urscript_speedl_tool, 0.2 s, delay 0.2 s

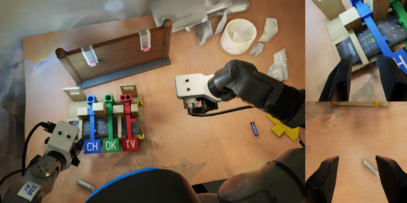R 95 555 196, -44 90 -5, -8 1 100, 44. L -205 609 121, 13 75 65, 92 16 -36, 30. Camera 687, 0 94 34, 100 0 0

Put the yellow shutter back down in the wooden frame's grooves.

speedl(in_tool([-0.061, -0.009, -0.063, -0.30, 0.15, -0.06]), a=5) # right
rq_move(113) # right
speedl(in_tool([-0.016, -0.012, -0.014, -0.10, -0.04, 0.24]), a=5) # left
rq_move(160) # left
